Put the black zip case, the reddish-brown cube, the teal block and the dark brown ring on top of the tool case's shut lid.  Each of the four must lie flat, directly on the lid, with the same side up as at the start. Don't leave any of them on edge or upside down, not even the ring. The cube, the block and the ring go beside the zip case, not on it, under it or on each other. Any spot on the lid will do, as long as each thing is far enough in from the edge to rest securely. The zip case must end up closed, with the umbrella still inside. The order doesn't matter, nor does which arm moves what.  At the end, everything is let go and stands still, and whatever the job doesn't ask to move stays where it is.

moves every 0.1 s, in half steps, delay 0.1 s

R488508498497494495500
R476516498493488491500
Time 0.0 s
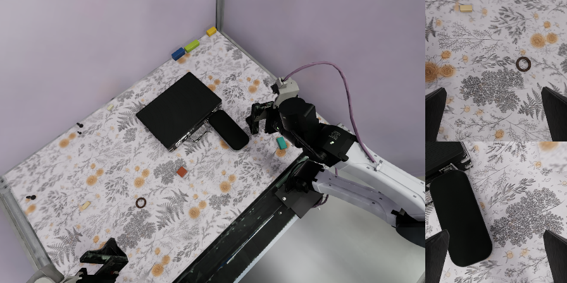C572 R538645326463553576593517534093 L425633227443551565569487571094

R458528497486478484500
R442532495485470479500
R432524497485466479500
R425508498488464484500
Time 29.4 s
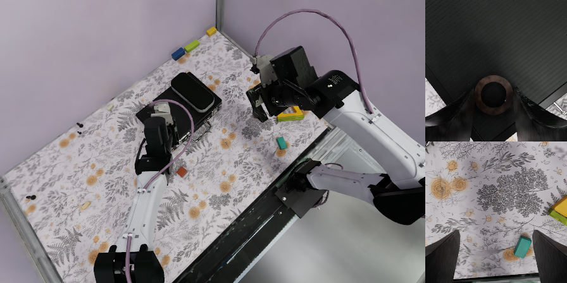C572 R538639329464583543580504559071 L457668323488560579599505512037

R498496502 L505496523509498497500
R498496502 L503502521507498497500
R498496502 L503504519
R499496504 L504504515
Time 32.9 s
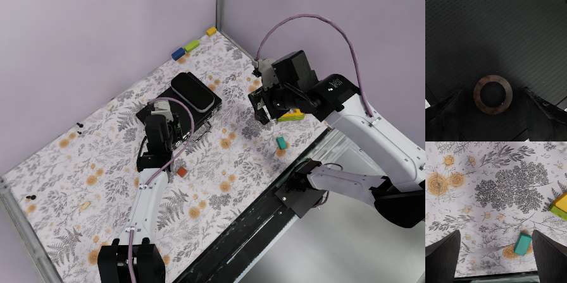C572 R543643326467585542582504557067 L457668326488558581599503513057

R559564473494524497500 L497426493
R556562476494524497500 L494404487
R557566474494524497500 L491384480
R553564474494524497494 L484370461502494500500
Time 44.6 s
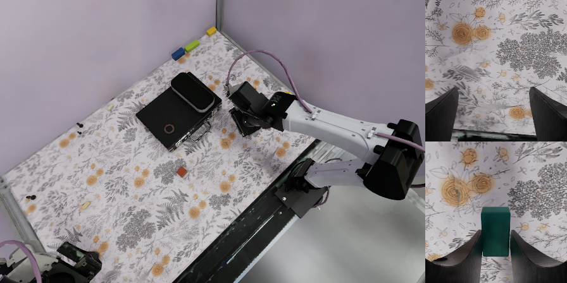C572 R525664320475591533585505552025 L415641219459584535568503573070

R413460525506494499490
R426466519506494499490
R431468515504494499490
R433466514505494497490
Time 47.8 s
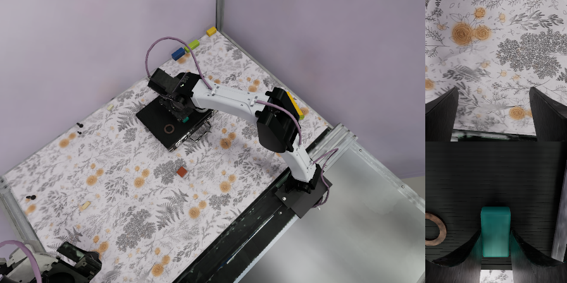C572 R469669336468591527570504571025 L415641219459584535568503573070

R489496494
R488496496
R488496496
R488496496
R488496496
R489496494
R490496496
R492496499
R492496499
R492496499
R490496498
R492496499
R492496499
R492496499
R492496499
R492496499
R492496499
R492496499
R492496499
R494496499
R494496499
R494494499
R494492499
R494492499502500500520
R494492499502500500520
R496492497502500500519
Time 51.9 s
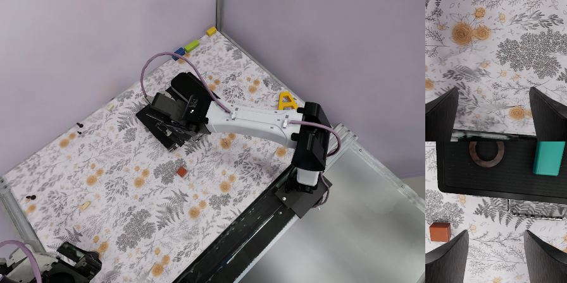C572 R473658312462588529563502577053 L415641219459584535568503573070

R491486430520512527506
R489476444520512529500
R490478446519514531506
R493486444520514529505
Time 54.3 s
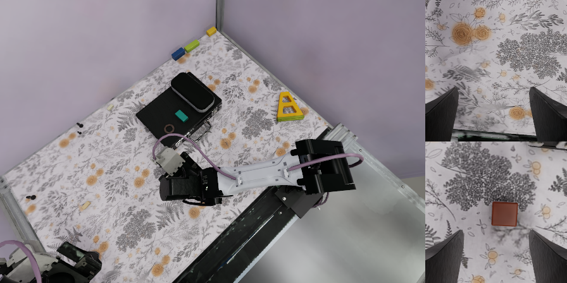C572 R469671280444571542562503578063 L415641219459584535568503573070

R514506512504510501500
R514506512506510501500
R514506512506508501500
R514506512504508501500
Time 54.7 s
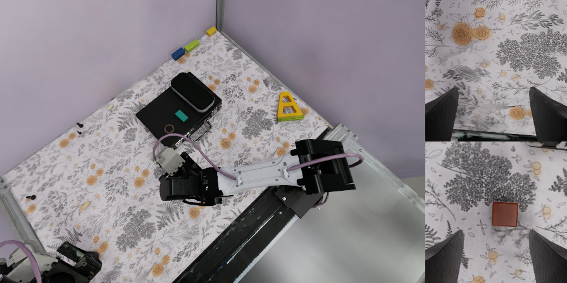C572 R469671280444571542563503578063 L415641219459584535568503573070

R515506510504508501500
R515506510504508501500
R515504510504508501500
R514504512504508501500
R515504510504508499500
R515504510504508501500
R515504510504508501500
R515504510504508499500
R515504510504508499500
R515504510504508501500
R515504510504508501500
R514504512504508501500
R515504510504508499500
R515504510504508499500
R515504510504508499500
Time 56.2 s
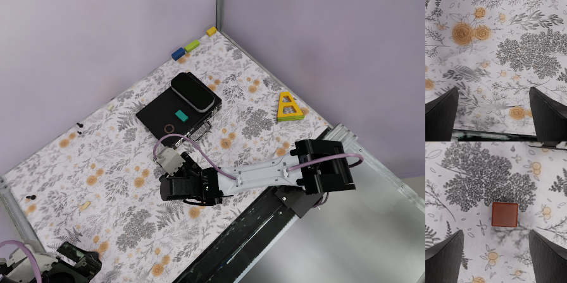C572 R469672281443571542563503578063 L415641219459584535568503573070

R515504510504508499500
R507514519504510501500
R502526529504510499500
R495538530504508499500
R492542527502506500500
R494528527502506502500
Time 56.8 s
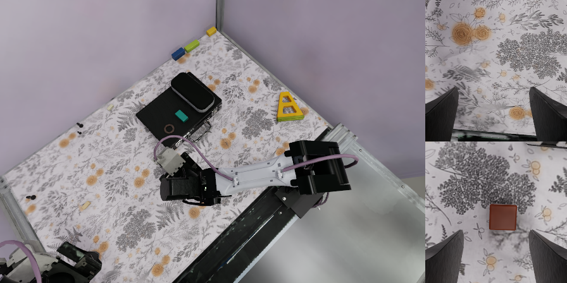C572 R469675281445571544564502577063 L415641219459584535568503573070

R494522523502506502500
R493518519
R494518515
R498520516
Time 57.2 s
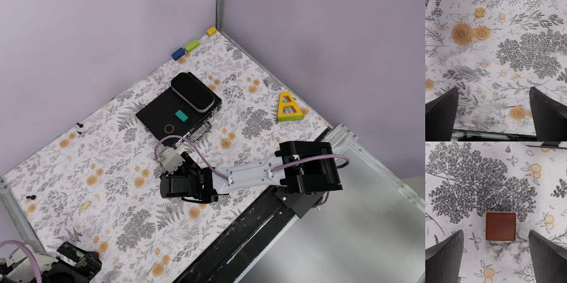C572 R468679283446571545565502576063 L415641219459584535568503573070

R500518514
R502516514
R504520515
R504520515
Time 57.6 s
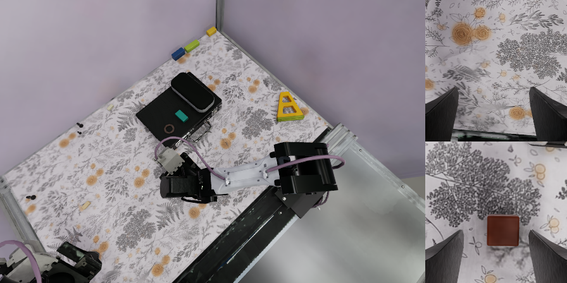C572 R468682283445571545565502576063 L415641219459584535568503573070

R504516515
R504510515
R504506515
R504504515
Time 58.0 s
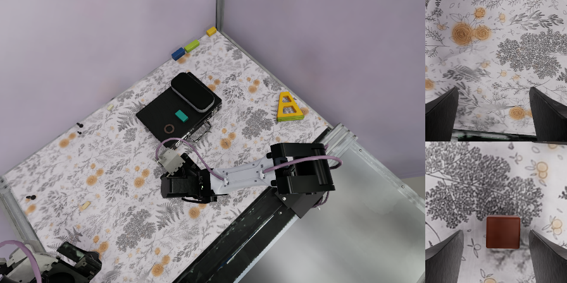C572 R468683283445571545565502576063 L415641219459584535568503573070

R506504515
R506504515
R506504515
R506504515
R506504515
R506504515
R506504513
R505502509
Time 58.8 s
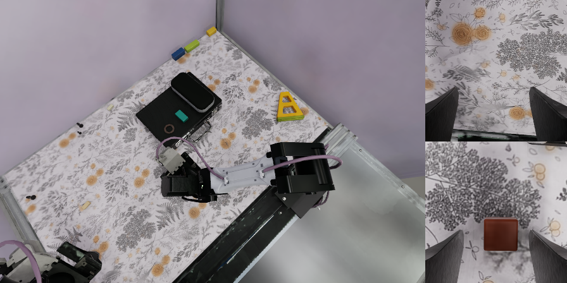C572 R468684284446571545566503575063 L415641219459584535568503573070

hold
hold
hold
R500498500502500500460
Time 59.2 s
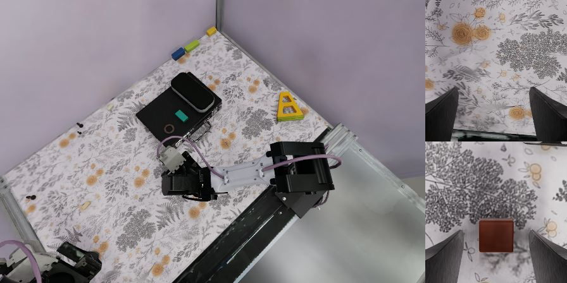C572 R468684285446571545566502575063 L415641219459584535568503573070

R500500500502500500460
R500500500502500500460
R500500500502500500470
R500500500502500500470
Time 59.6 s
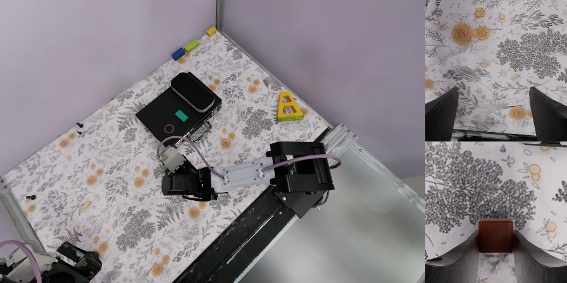C572 R468684285446570546566502575031 L415641219459584535568503573070

R500500500502498500470
R500474498
R500448498
R497404504
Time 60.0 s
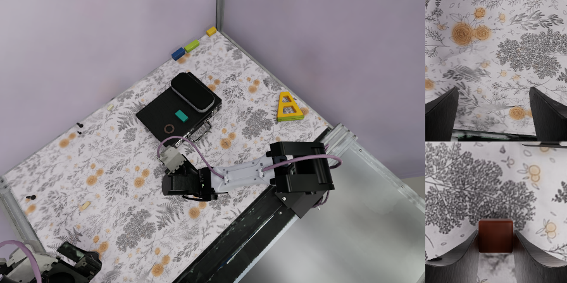C572 R468684285446570546566502575031 L415641219459584535568503573070

R495362507
R478324527
R478350525499498508490
R482362538
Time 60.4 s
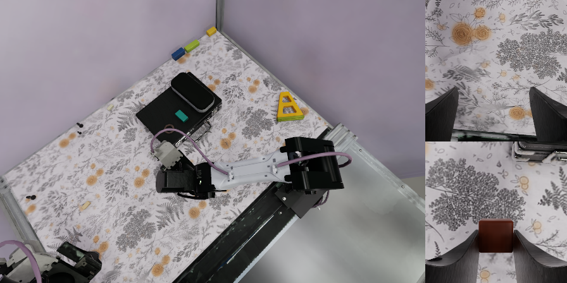C572 R466670287446570547567502574031 L415641219459584535568503573070

R489408545499496496490
R481424554497494493490
R470432564496492497490
R479458541497490495490
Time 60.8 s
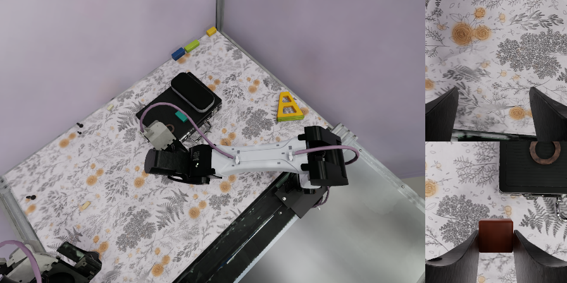C572 R463655297446568550569502572031 L415641219459584535568503573070

R475484541495488493490
R471496540495488493490
R459494554495488495490
R453486570496490499490
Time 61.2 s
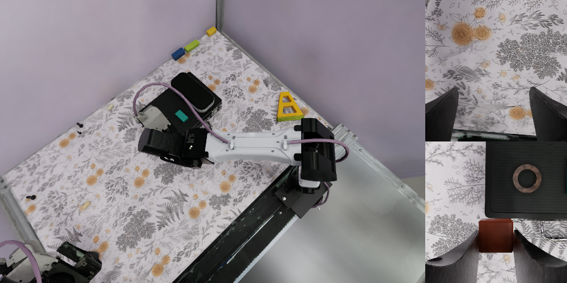C572 R459654307447569550569501572031 L415641219459584535568503573070

R452482572496490501490
R455482556496488501490
R453486553496488501490
R453492555496488501490
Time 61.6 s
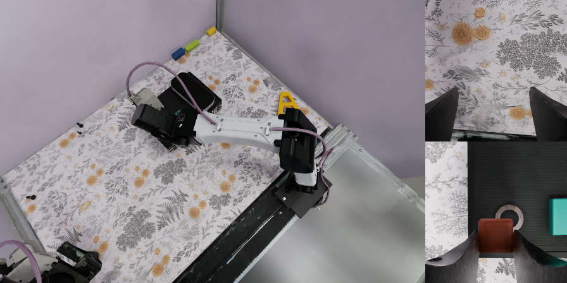C572 R454654320448569550570501571031 L415641219459584535568503573070

R461492541496488501490
R465498543496488501490
R465502545494488499490
R459510544496488501490
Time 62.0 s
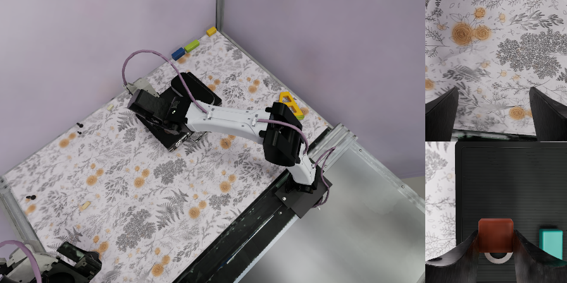C572 R449657330448570550569500572031 L415641219459584535568503573070

R461518541495490503490
R477516521496490501490
R475512506495490503490
R470500499499490508490
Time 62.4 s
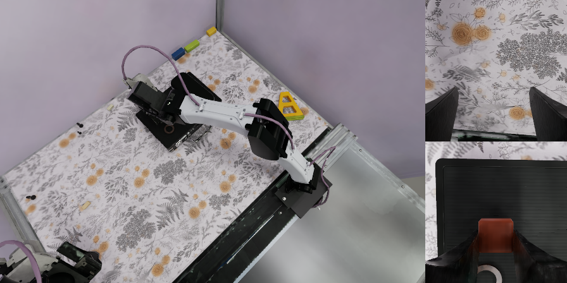C572 R447663337451572548569499572031 L415641219459584535568503573070

R470494499498490510490
R470496499500490512490
R474498498498492512490
R476504496498492510490
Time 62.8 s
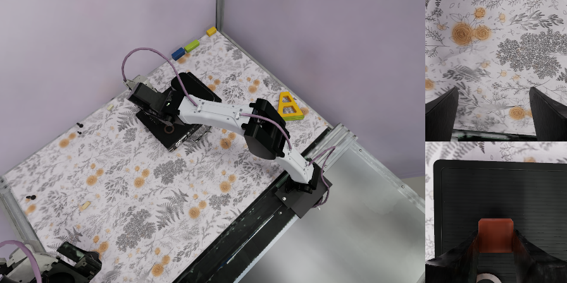C572 R446665338450572548569499573031 L415641219459584535568503573070

R483512493497492506490
R487516492497492506490
R487520492495492503490
R489516492495492503490
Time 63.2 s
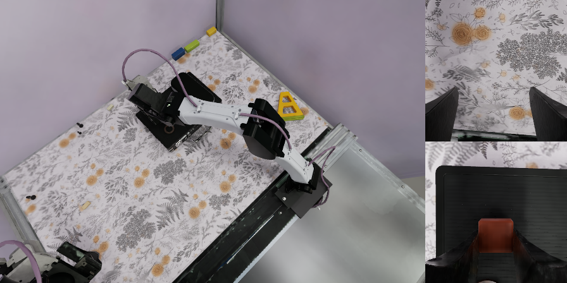C572 R445668338448571548568500573031 L415641219459584535568503573070

R485506492497492506490
R487500492497494506490
R487502492497494504490
R489500490495494503490
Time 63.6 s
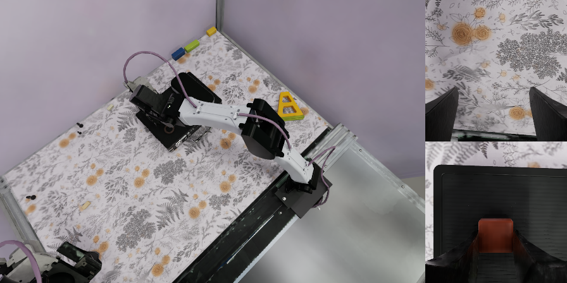C572 R444668339448570548568501573031 L415641219459584535568503573070

R491502491495494503490
R491502491495494503490
R491500491495494503490
R491502491496494501490
R491502491496494501490
R491500491496494501490
R491500491495494503490
R491500491495494503490
R491502491496494501490
R491502491496494501490
R491502491496494501490
R491500491495494503490
R491500491495494503490
R491500491496494501490
R491502491496494501490
R491500491496494501490
R491500491496494501490
R491500491496494501490
R491500491496494501490
R491500493496494501490
R493500493498494502490
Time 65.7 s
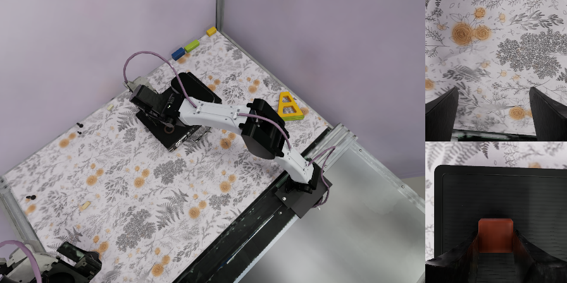C572 R444668339447570548568501573031 L415641219459584535568503573070

R493500493
R493500493
R495500493
R495500495
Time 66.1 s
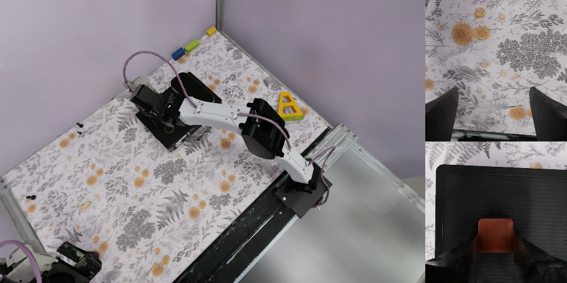C572 R444668338447570547567501574031 L415641219459584535568503573070

R495496495
R495490495
R495490495498498502520
R495490495498498502520
R495490495498498502519
R494490497
R496490497
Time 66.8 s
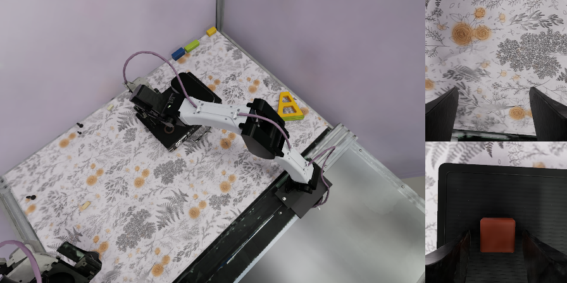C572 R444668338446571546566502575049 L415641219459584535568503573070

R496490497
R496490497
R499468496
R503444494
R525412486
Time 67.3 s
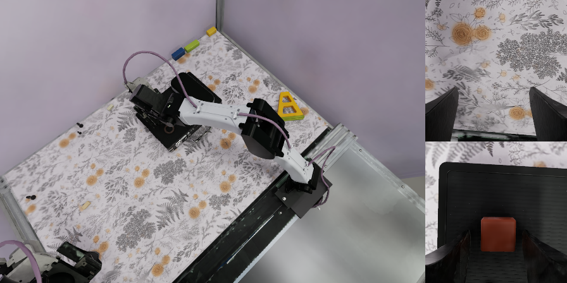C572 R444668338446571545566502575049 L415641219459584535568503573070

R544382477
R568370464
R583354458503500507500
R564380465505500509500
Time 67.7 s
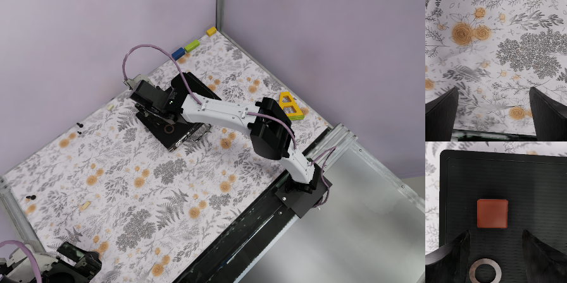C572 R450660335448573544566501575049 L415641219459584535568503573070

R560404467503500507500
R562432465
R573452459
R576442457
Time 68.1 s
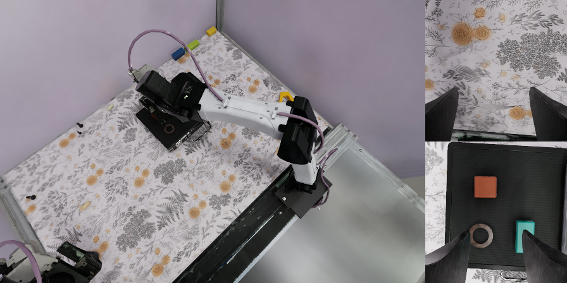C572 R458648332446571545566502575049 L415641219459584535568503573070

R564430464
R556430468503500507500
R545442473503500507500
R541458474
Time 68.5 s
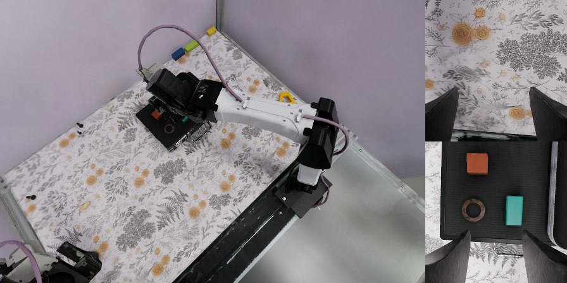C572 R466641328446571545566502575049 L415641219459584535568503573070

R530472478
R523478483
R517478484
R516478486
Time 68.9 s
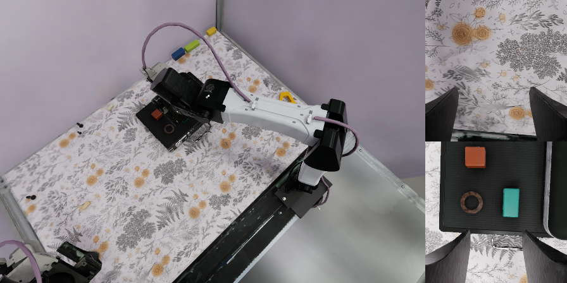C572 R469639327446571545566502575049 L415641219459584535568503573070

R514478486
R514478486
R514476486
R514476486
R514476486
R512476488
R507478491
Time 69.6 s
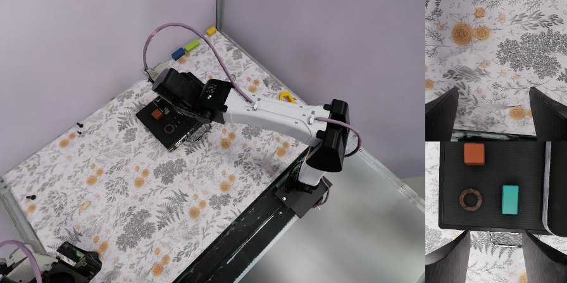C572 R470639327446571545566502575049 L415641219459584535568503573070

R507484491
R507484491
R507484491
R507484491
R507484491
R507484491
R505486493
R505488495
